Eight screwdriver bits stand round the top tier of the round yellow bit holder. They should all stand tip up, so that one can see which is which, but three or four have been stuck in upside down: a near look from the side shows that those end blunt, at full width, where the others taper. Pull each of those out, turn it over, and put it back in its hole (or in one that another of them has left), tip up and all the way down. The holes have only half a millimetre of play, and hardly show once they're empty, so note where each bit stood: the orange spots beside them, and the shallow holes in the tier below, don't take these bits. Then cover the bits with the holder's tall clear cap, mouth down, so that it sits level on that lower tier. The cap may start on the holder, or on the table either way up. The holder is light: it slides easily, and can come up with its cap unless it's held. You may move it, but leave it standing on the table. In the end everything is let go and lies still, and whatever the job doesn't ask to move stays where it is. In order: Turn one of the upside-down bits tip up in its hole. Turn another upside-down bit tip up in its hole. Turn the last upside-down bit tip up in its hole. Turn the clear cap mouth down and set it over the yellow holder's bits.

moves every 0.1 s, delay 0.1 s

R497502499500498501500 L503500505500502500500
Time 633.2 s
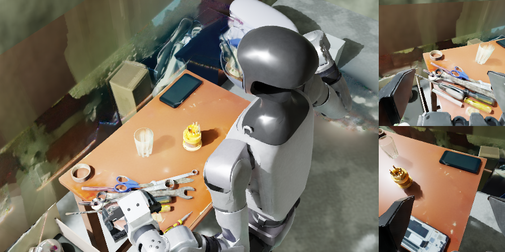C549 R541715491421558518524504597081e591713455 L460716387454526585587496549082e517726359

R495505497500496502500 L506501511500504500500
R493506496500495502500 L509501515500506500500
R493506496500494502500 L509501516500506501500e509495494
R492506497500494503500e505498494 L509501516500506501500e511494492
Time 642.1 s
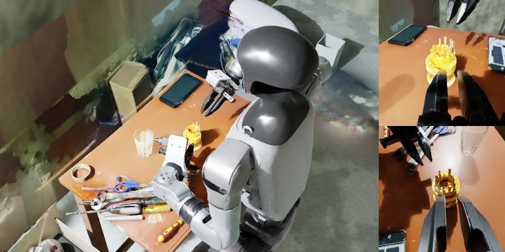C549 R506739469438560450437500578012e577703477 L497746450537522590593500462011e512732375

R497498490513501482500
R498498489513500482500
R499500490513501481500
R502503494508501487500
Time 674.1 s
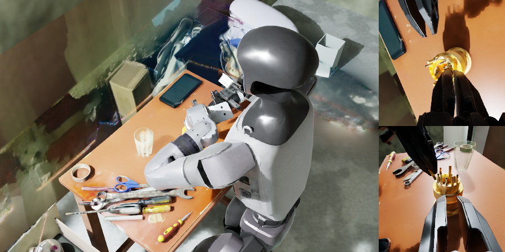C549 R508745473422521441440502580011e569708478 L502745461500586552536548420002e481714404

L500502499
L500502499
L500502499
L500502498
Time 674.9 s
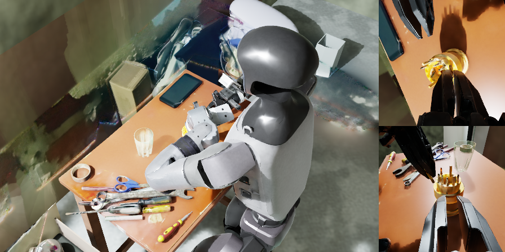C549 R508745473422521441440502580011e569708478 L503746461500585552536548420002e481715404

L501500496
L500500497
hold
hold
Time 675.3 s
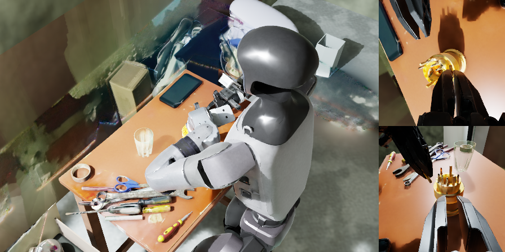C549 R508745473422521441440502580011e569708478 L503746460500585552536549420002e481715403

hold
hold
hold
L500494500
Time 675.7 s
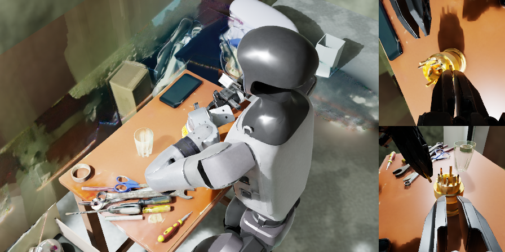C549 R508745473422521441440502580011e569708478 L503746460500585552536549420002e481715403

L500488500
L500483500
L500486500
L498487503500499500498
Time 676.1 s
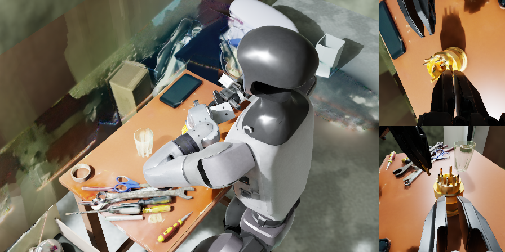C549 R508745473422521441440502580011e569708478 L503743459500586552536548420002e480713405

L495487507500498500498
L494485510500497500498
L495488508499497499498
L497494505
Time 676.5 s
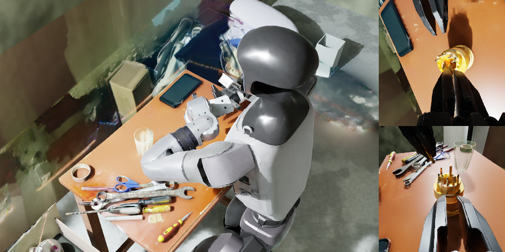C549 R508745473422521441440502580011e569708478 L502738461499586552536549420002e479710407

L499500502
L500503502
L500505502
L500505502
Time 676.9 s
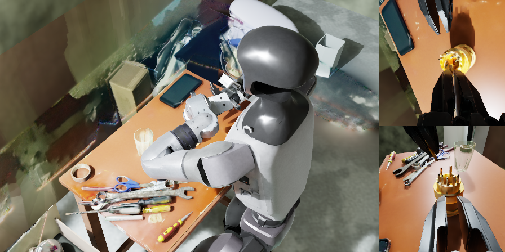C549 R508745473422521441440502580011e569708478 L501738462498586551539547421002e479709408

L500505501
L500505501
L500505501
L499505502
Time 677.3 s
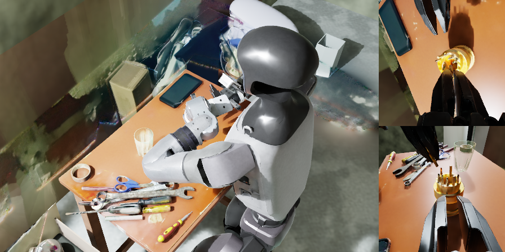C549 R508745473422521441440502580011e569708478 L501740462499586551539547421002e480711407

L499503501
hold
hold
hold
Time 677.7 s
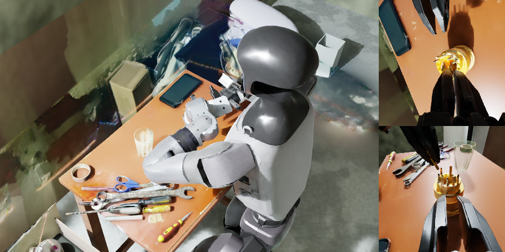C549 R508745473422521441440502580011e569708478 L501741462498586551539547421002e480712407

L501501501
L501503501
L501505500
L501506500
L501506501
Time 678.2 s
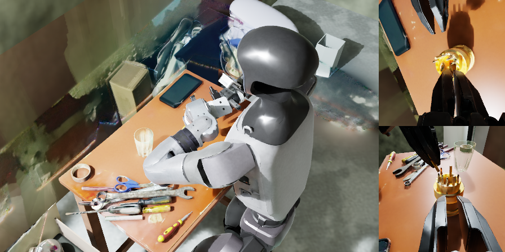C549 R508745473422521441440502580011e569708478 L501742462498586551539548421002e480712406

L501505501
L501505501
L502505500
L501505500
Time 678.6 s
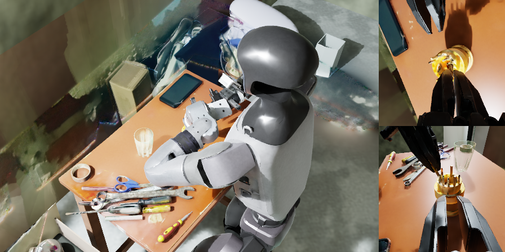C549 R508745473422521441440502580011e569708478 L501744462498586551539548421002e481713406

L501504501
L501503501
L501503500
L502502500
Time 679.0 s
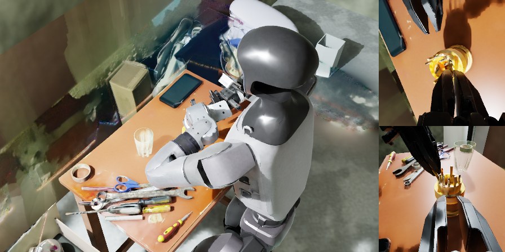C549 R508745473422521441440502580011e569708478 L501745462498586551539548421002e481714405

L501502500
L501502499
L502502498
L502503497
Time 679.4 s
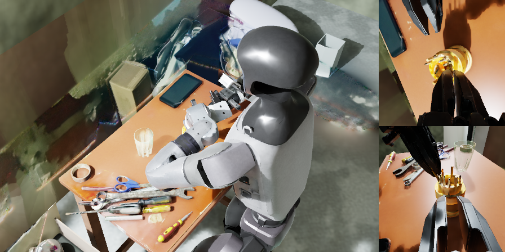C549 R508745473422521441440502580011e569708478 L501745462498586552538548421002e481715405

L502503496
L502503496
L502502495
L502503494
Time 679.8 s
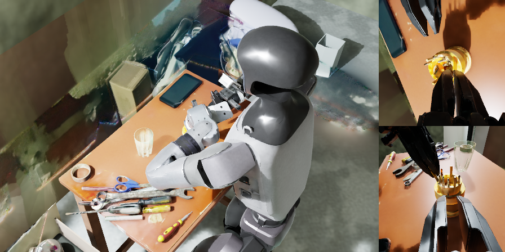C549 R508745473422521441440502580011e569708478 L502745462498585552538549422002e481715405

L503503495e503505497
L501500498e503505498
hold
L499498502
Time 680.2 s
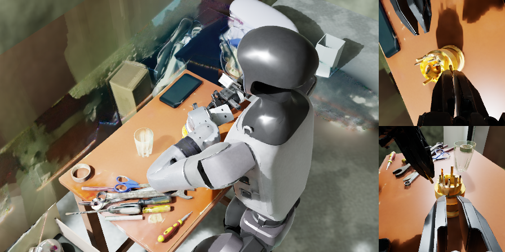C549 R508745473422521441440502580011e569708478 L502746460498586550538547421002e482716404

hold
hold
hold
hold
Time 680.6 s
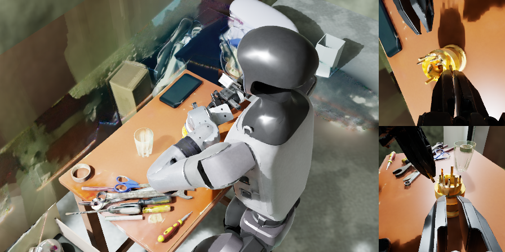C549 R508745473422521441440502580011e569708478 L502746460498586551538548421002e482716404

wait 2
L500494500
L500488500
L500483500
L501486500
L500486503
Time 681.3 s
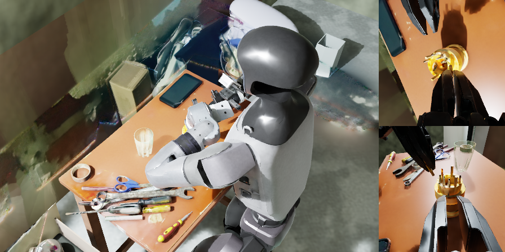C549 R508745473422521441440502580011e569708478 L502743460498586551538547421002e481714405

L500486506500498500498
L499484507
L499486506500497499498
L498494504500497499498
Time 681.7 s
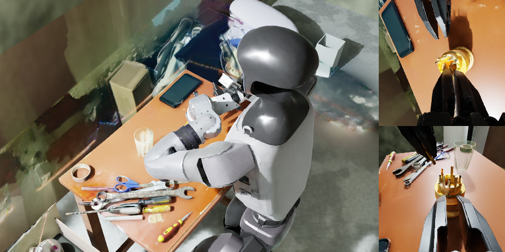C549 R508745473422521441440502580011e569708478 L503738462498586551538548421002e481711409

L499501502
L498504500
L498505500
L499505500
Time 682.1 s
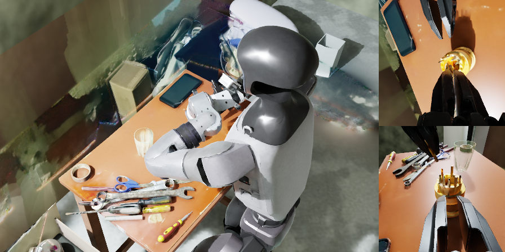C549 R508745473422521441440502580011e569708478 L502737463498586551540548422002e481710410

L498506500
L498506500
L499506500e499500499
L498506500e499499499
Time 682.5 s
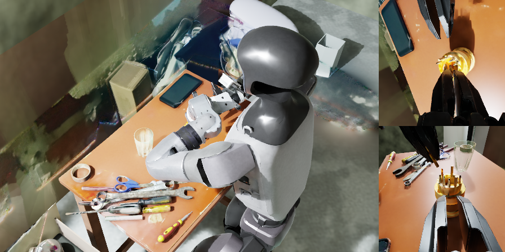C549 R508745473422521441440502580011e569708478 L502739463498586552541548422002e481712409

L499504499
L499502499
L498501499
L498501499
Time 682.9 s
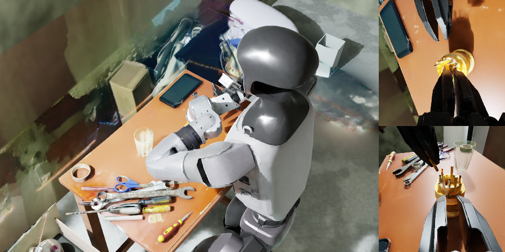C549 R508745473422521441440502580011e569708478 L503740463498586551540548422002e481712409

hold
hold
hold
hold
hold
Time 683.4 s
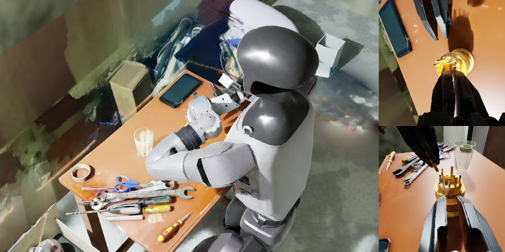C549 R508745473422521441440502580011e569708478 L503740463498586551541547422002e481712408

hold
R501496499499498502500 L500497500504502494498
R501491498497496503500 L500494500508503488498
R501488497496496505500 L502491499512505483498
R499485497494497506500 L503487501514506482498
R499486495494496506500 L504487500515507482498
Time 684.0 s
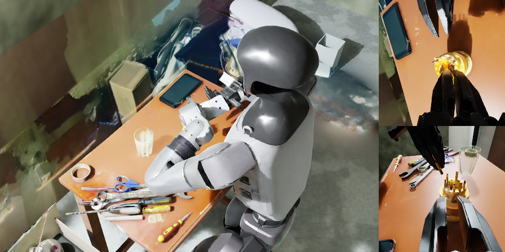C549 R509743471425517436436502576011e568709478 L502740462511581557546547425002e481717400

R499486494494496506500 L502487500515506482498
R499487493494496506500 L503488498515506481498
R498486493494496506500 L502488498515506481498
R498487492494496506500 L502490496514506481498
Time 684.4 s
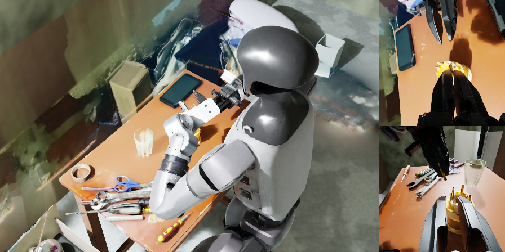C549 R509739469428508431431503573011e568709477 L502737461531566568553548430002e484722388

R498487492494496505500 L502490496515506481498
R498487492494496505500 L502490496515506481498
R498487491494496506500 L501491495514506481498
R498491494496498504500 L502493496510504487498
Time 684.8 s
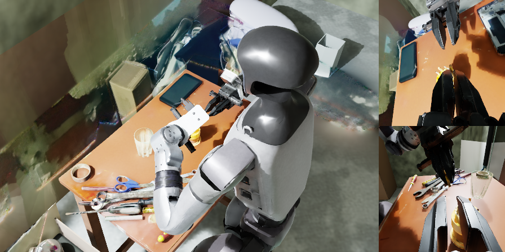C549 R508735466431500427427503569011e567710477 L502735459547547575559547434002e487724381

R498492495496498504500 L501494495509504487498
R498492494496497504500 L502494495509504487498
R498492495496498504500 L502495495508504487498
R497493495496498504500 L503495495508504487498
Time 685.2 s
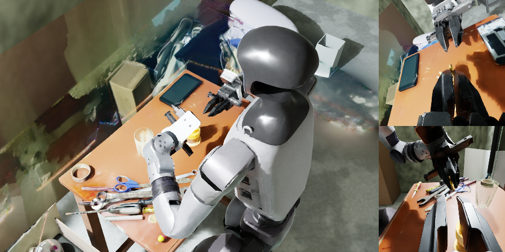C549 R508733463434494425425503566011e567711477 L501734458555531577563545436002e489725379

R497493494496498504500 L503496495508503487498
R497493494496498504500 L502496495508503487498
R498494496497498503500 L502496495506503490498
R498494495497498503500 L502496495506503491498
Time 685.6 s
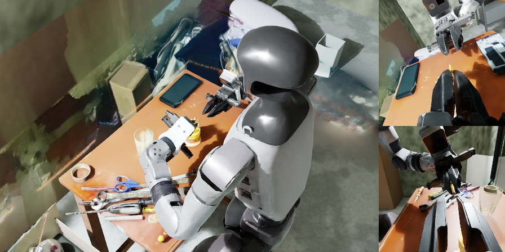C549 R507732461436489424423502564011e566712476 L501733457561518577566542438002e491727379

R497495496497498503500 L502496495506503491498
R497496496497498503500 L502497496506502490498
R497497496497499502500 L501497496505502490498
R497497497498499502500 L502497496505502491498
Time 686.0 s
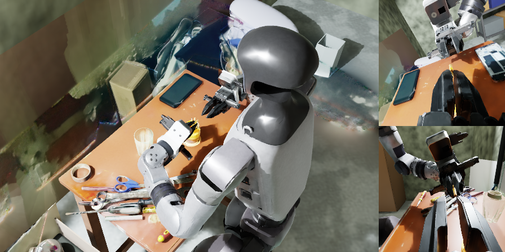C549 R507731460439485422421502561011e565713476 L501732456564507576568539439002e492727380

R498497498 L502498496504502493498
R497498497 L502497497504501494498
R497498498 L502498497504501495498
R496498497 L502497497504502494498
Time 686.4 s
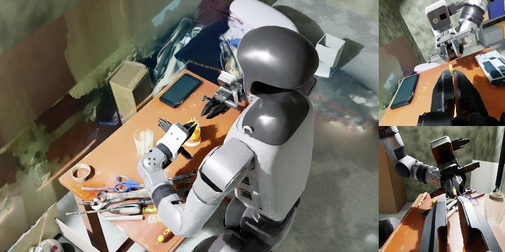C549 R506730459440484422421501561011e564713475 L501732455565500576570538439002e493728381

R497499496 L502498496504502494498
R497500495 L502498497504502494498
R497499495 L501497497504501494498
R497499494 L501497497504502494498
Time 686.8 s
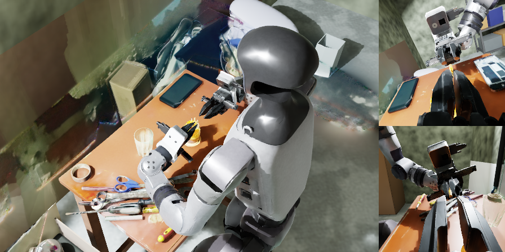C549 R505730459439483423421502562011e564713475 L501732455566495575571536440002e494728382

R498499494 L501497497504502494498
R498500495 L501498498503501495498
R499499496 L502498498502501497498
R499499497 L502498499
